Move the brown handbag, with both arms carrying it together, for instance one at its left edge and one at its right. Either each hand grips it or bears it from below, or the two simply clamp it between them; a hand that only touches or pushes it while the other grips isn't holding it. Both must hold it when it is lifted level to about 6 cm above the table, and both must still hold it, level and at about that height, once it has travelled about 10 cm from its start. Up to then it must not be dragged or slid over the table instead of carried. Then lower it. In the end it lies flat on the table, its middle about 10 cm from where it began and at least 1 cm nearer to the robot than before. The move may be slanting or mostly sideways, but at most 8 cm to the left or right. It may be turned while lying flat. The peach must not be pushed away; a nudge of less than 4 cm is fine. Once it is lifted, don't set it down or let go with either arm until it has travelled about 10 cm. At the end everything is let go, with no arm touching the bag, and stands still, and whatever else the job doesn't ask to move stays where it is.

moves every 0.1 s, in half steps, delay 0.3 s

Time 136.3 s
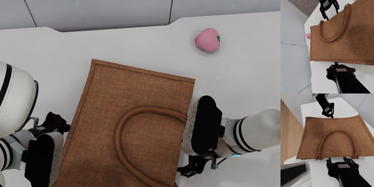C565 R525678295460592507521502598062e607605272 L460677311531580551479558422002e463571284

R490502488 L531512485499502494500
R484516499501498506500 L527524495501504494500
R479528502501498506500 L523542496501504494500
R478532500501500506500 L521550494
R478532498501500506500 L521548494
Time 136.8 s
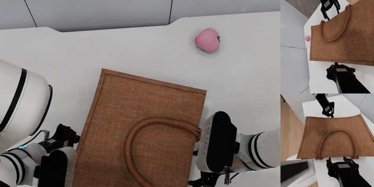C565 R530680290461592506521503598062e612606267 L464679307532580551480559422002e466573284

R478532498500500508500 L520544493
R478520500500500508500 L519530495
R480510500501500506500 L517520495
R494506497503500507500 L502512500
R507508493501500506500 L489508504
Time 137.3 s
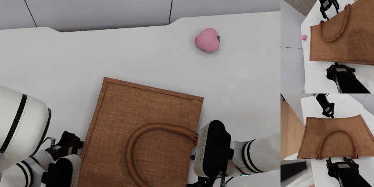C565 R530690290461592506521503598062e612608264 L465690306533579551479559422002e464581281

R522498492e528486493 L477496506
R534490494 L464488508
R531462496 L468458506
R525436495 L477434506
R521416498 L482414511
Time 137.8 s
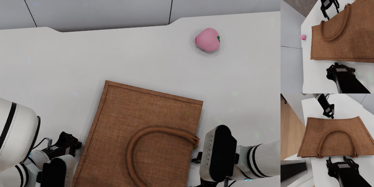C565 R532691288458591506521503598062e615607262 L462692307535579551480559422002e460583280

R523410498 L482406509
R512444502 L491442506
R505482505 L497480506
hold
hold
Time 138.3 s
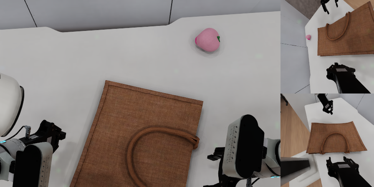C565 R537674287458590506522504598062e623601263 L456675308535579551480559422002e459572283

hold
hold
hold
hold
hold
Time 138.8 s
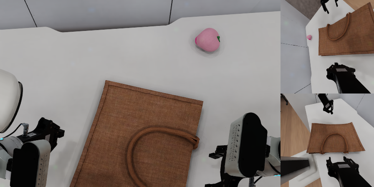C565 R538673287458591506521503598062e623600264 L456674309535579551480559422002e459571284

hold
hold
hold
hold
hold
